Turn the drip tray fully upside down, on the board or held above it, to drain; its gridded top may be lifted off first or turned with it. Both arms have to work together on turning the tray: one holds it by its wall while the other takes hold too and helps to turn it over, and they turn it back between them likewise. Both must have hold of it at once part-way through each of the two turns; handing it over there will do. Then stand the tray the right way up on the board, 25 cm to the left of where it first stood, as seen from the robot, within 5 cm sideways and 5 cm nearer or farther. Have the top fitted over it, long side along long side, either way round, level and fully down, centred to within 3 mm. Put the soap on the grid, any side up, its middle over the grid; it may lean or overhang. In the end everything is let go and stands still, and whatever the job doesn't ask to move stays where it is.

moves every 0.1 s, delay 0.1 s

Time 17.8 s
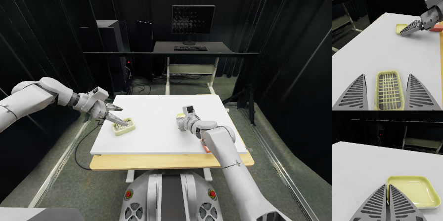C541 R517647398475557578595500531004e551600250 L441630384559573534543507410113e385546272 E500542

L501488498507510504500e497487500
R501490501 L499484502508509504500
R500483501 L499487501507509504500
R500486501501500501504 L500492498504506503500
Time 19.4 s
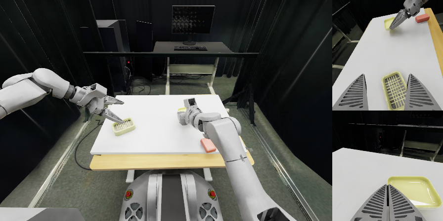C541 R518636399475557578595500531001e551599252 L441623384559574533520526406113e384541272 E500542

L499495502
L501496501
hold
hold
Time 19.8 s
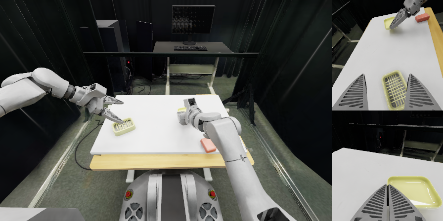C541 R518636398474557578595500531001e551599252 L441622384559574533520527406113e384540272 E500542

hold
hold
hold
R499499497501496497500 L504499497502503501494
R499498494503491494500 L509498494504505502494
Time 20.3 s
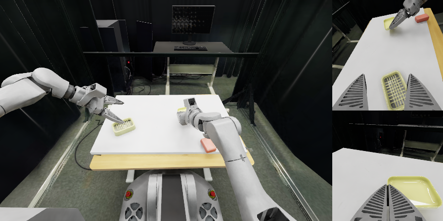C541 R517635398474557578595500532001e552599252 L442622384559574533519527406112e384540272 E500542

R499498491505487491500 L512498491505506503488
R500496490507485489500 L513498489506507504488
R501498489507485488500 L514498488506508504488
R501499489507485488500 L515499487506508504488
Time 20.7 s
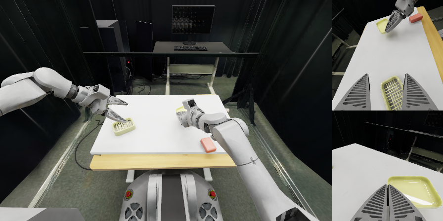C541 R516634395466555577586486548001e565600252 L447620380560573533509535407093e383538269 E500542

R500499489506484489500 L515498488506508504488
R500499489506484489500 L515498488506508505488
R501497491507484488500 L515497489507508505488e499505492
R500496491507484488500 L515497488507509504488e499507492
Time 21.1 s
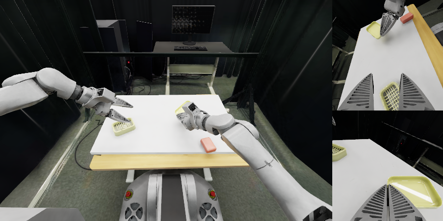C541 R515633390457554573570470564001e581598251 L454617377559574534496544410071e382536267 E500542

R500496491507484489500 L518505481504509503488
R499496491507484489500 L517501485505509504488
R499497491507484489500 L516497488507508504488
R499497491507484489500 L516496489507508504488e500508493
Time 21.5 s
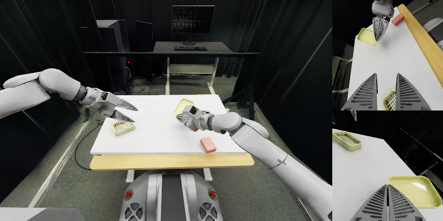C541 R514631386450554567549454574001e594594253 L461616372559574532483551416050e382537265 E500542

R500498491507484489500 L515499487506509504488e501512494
R500498491507484489500 L519503483504509503491
R500499491507484489500 L517500486505509504500
R500499491507484489500 L516497488507508504500
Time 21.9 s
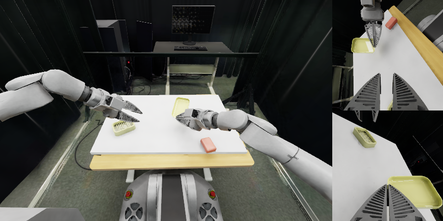C541 R514630382443556560524441577001e604588256 L468614367559574532470557423032e381539263 E500542

R500498492506484489500 L516496489507508504500e501510495
R500498492506484489500 L516498488506509504500e502515496
R500497492507484489500 L519501485505509503500
R500498491507484489500 L518499488506508504500
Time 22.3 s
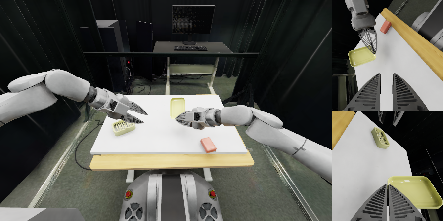C541 R513629378439560552496432574001e610582261 L474612363558575532458562434032e382542262 E500542

R500498491507484489500 L517498490507508504500
R500497491507484489500 L517497492507509503500
R499497491506484489500 L516498494507509503500e503512503
R499497491506484489500 L516497496507508504500e504513504
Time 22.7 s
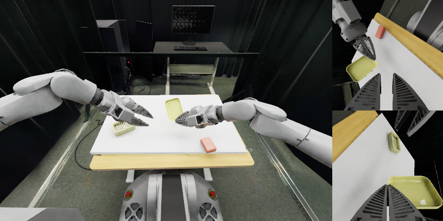C541 R512628374438565544470428563001e613577265 L481612359558575532447564445032e382543263 E500542

R499496491507484490500 L516500495506508504500
R500497490507484490500 L515501497507509503500
R500498490506485489500 L513502501507509503500
R500498491505487491500 L512502503506507503500
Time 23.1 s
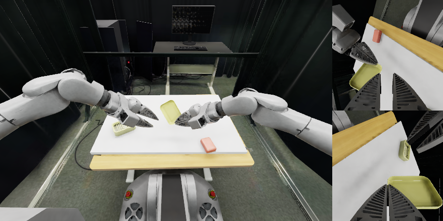C541 R512627370439570536447429547001e614574271 L487613357558575531437565458032e383547265 E500542

R499497494504490494500 L507501505505504502500
R500499495503492495500 L504502505504504502500
R500500495503494496500 L504503504503503501500
R499500495502495496500 L503502506503502501500
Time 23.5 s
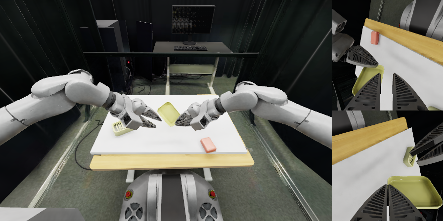C541 R512626368440573532436432535001e614572274 L490614358557575532432566467032e385549268 E500542

R499501493502494496500 L503503505502502501500e501498506
R498500495502494497500 L503503505502503501500e501497507
R499501494502495497500 L500501508503502502500
R500501496501496497500 L500501506
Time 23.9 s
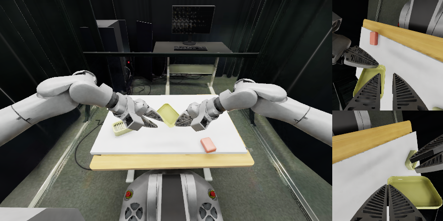C541 R511625366442575531430434529001e614571276 L492615359557576531430565471032e386549270 E500542

R499502496 L500500503
R499501498 L499501502
R500502497 L499501502
R500502497 L499501502
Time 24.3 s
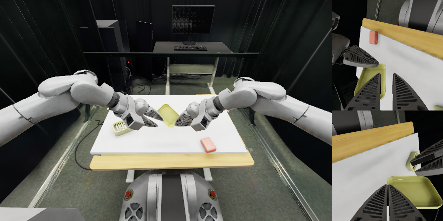C541 R511625366442576530428435527001e614571277 L492615360557576532430565472032e386549270 E500542

R500502497 L499501502
R500502498
hold
hold
hold
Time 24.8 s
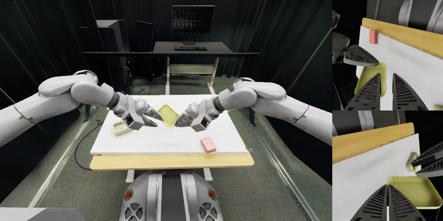C541 R511626366442576529428436526001e614571277 L492616360557576532429565472032e386549271 E500542

hold
R500500500500500500506 L503502503
L507505507499498501500
L507507509
L507507512
L506508511
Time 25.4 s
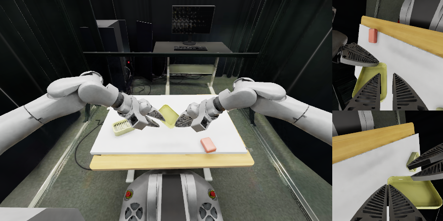C541 R511626366442576529428436526001e614571277 L494619363556576532429564470032e388552273 E500542

L506508510
L504504506500500500495
L502500502500500500495e500497503
L500499500500500500492e498495501
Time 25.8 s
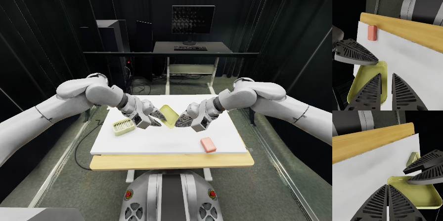C541 R511626366442576529428436526001e614571277 L496622366556577532429564470028e390554276 E500542

L499497502500499500492
L501498500500499499492
L501499499500500499492
L500500499500500500494
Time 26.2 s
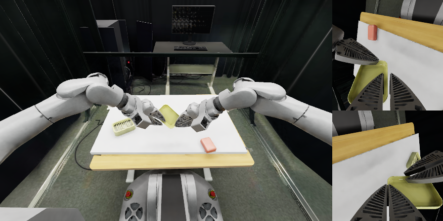C541 R511626366442576529428436526001e614571277 L496621366556576533429564470014e390554277 E500542

L500500499500500500495
L499500500500500500495
L499500500
hold
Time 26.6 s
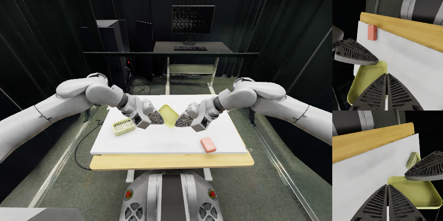C541 R511626366442576529428436526001e614571277 L495621366555577533429564470001e390553276 E500542

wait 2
R500496504504500500500 L501495503504500500500
R500492508508500501500 L501491507507500500500
R501486513512501501500 L501485511512500500500
R501482516515501501500 L501481514516500500500
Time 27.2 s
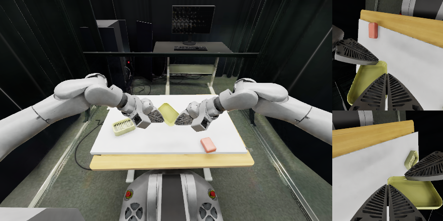C541 R511623368442573535428433521001e615571275 L495618368555574538429566475001e389553275 E500542

R501480517518500501500 L501479515518500501500
R501479518519500501500 L501479515519500501500
R501478518519501501500 L501478515519500501500
R500477518519501501500 L501477515519500501500
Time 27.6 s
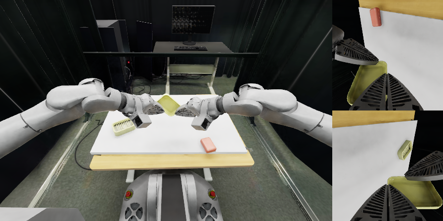C541 R511613377441560554429429502001e618570269 L496609376554562557428569494001e387552269 E500542

R500476518519500501500 L501476515520500500500
R501475518519500501500 L501476515520500500500
R501475517519500501500 L501476513519500500500
R500474516519500501500 L501474514519500500500
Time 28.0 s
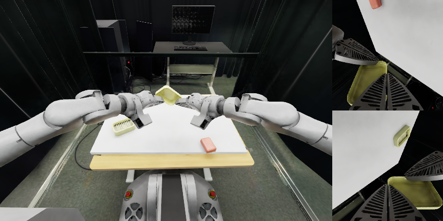C541 R511603385440542569430431481001e619572263 L496599383554543572427567514001e386554264 E500542

R500472516519501501500 L501473513520500500500
R501472516519501502500 L501473513519499500500
R501473514519500502500 L501474512519499500500
R501472514519500502500 L501473511520500500500
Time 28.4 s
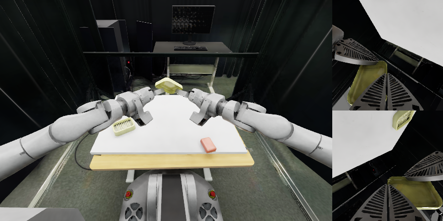C541 R511591392440519578431438462001e617575260 L496587389553522582426559532001e387557261 E500542

R500471513519500502500 L500473510519500500500
R500469512519501502500 L501471510519500500500
R501468511520501502500 L501470509520500500500e513523499
R501467510520500502500 L501469508520500500500e515523500
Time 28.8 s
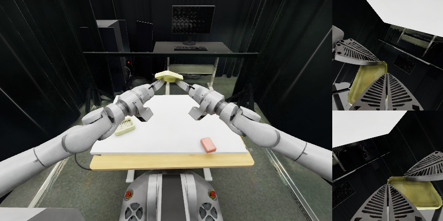C541 R511578398440496580432451446001e612581259 L496575393553498585425546548001e390564261 E500542

R501467509519500501500 L501469507520500499500
R501464508520500501500 L501467506520500499500
R501462507521500502500 L501465506520500500500
R501461507521501502500 L501464505521500500500
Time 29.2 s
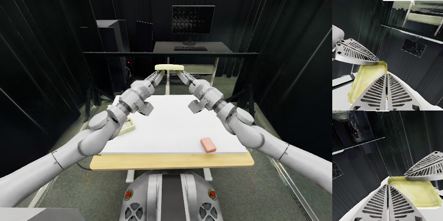C541 R511565401439473575433467433001e604586262 L496564395554475581425530559001e396572263 E500542

R501460505520501502500 L501463504521499500500
R501460504520500502500 L501463504521499500500
R501463503519500501500 L501465503519500500500
R501465503518501501500 L501467502518500500500
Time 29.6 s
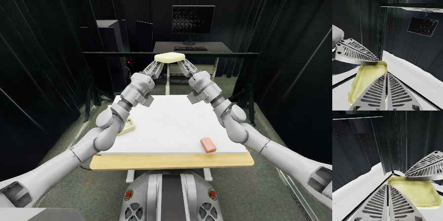C541 R511551402440452564433486427001e594590269 L496551397554454571425511565001e404578269 E500542

R501472501514500501500 L501474501514500500500
R501479501509500501500 L501481501510500500500
R501488500505500501500 L502488500505500500500
R501493499 L502494499
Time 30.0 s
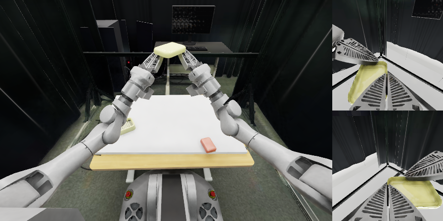C541 R511542403441442555433497425001e586590276 L496543398554443562425500566001e409579275 E500542

R501496499 L502497499
R501496499 L502497499
R501497499 L502497499
R501497499 L502497499
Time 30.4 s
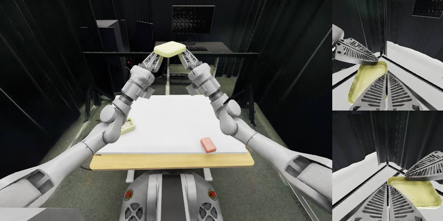C541 R511542403441441555433497425001e585590276 L496542398554443562425500566001e409579275 E500542

R501497499 L501498499
R501498499 L501499499
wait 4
R500506500496500500500 L500506499496500500500
R500513500492500500500 L500512499492500500500
R499527500487500499500 L500525499487500500500
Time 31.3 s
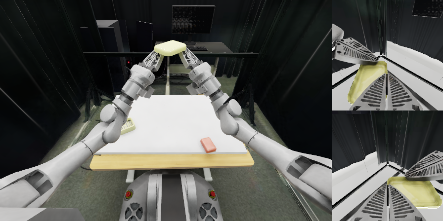C541 R512542403441442556434496425001e587590275 L496542397554444563425502566001e408579274 E500542

R499534499483500499500 L500532499483500500500
R499539498480500499500 L500536497480501500500
R499541496479500498500 L500538496479501500500
R500542495479500498500 L500539495479501500500
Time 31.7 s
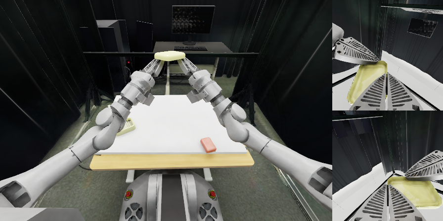C541 R511553403441457568433479429001e596589267 L496552397553459575425518563001e401576267 E500542

R500542493479500498500 L500539494479500500500
R499541492479500498500 L500538493479500501500
R499540491479500498500 L500537492479501501500
R499539490479500498500 L500536491479501500500
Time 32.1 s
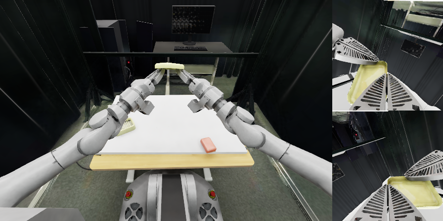C541 R511568400440480578433460438001e606585260 L496566395553482583425537555001e394570262 E500542

R499539488479500498500 L500536490479500500500
R500538487480500498500 L500535488479500500500
R500537486480499498500 L500534487479501500500
R500536484480499498500 L500533486480501501500
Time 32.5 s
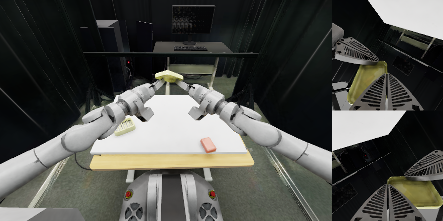C541 R511582396440504580432444452001e613581258 L496579392553506585426553542001e390564260 E500542

R500534484480500498500 L500532486480501501500e495490499
R500532483480500498500 L500530486480501500500e496492501
R500531482480500498500 L500529485480500500500
R500529482481500498500 L500526484480500500500
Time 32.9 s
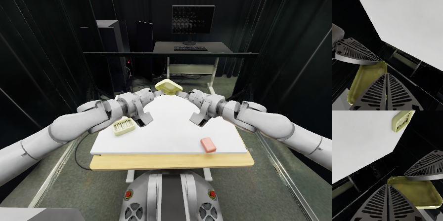C541 R511596390440528575432433471001e616577259 L496592386553530579427564525001e387560260 E500542

R499527481481499498500 L499525484480501500500
R499526481481499499500 L499524483481501500500
R499525480481499499500 L499523483481501500500
R500525480481499499500 L500524483480501500500
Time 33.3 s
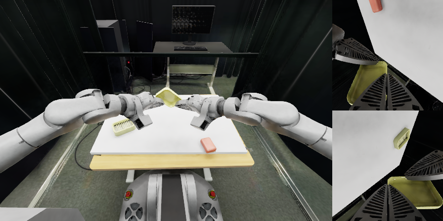C541 R511608381441550563431429491001e617575263 L496603379554551567428569505001e387557264 E500542

R500524480481500499500 L499523484480500500500
R499524480481500498500 L499522483481500500500
R499523480481499499500 L499522483481500499500
R499519482482499499500 L499519485482500499500
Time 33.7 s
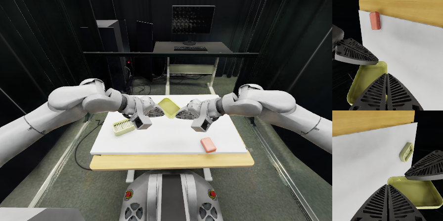C541 R512619372442567546429430511001e615575269 L496614371554568549429568485001e389556270 E500542

R499518483484500499500 L499517487484500500500
R499512489489500499500 L499512491489500500500
R499509492492499500500 L499508494492500499500
R499505495496499500500 L499504496495501499528
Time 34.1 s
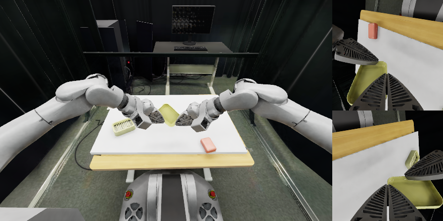C541 R512625366442575532429435525001e612575274 L496620367555576535429565471001e391557275 E500542

R499502498 L499501499498501500528
R500502498 L500499499500500500515
R500502498
R500502498
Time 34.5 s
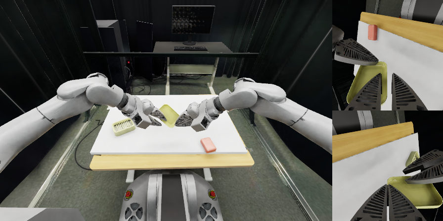C541 R511625366442576530429435526000e611575275 L496621366556576533429564470027e391557276 E500542

R500502498
R500502498
L496494494
L493487488
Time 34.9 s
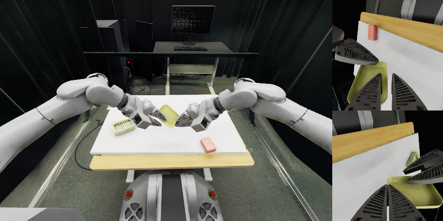C541 R511626366442576530428435526000e611575275 L495620366556576533430564470027e391556275 E500542

R494502502496504502500 L489482481
R487503505493507505500 L486480477e483471484
R481502510491511508500 L479486481495496499500e483469481
R478503512489513509500 L471490490493491497500
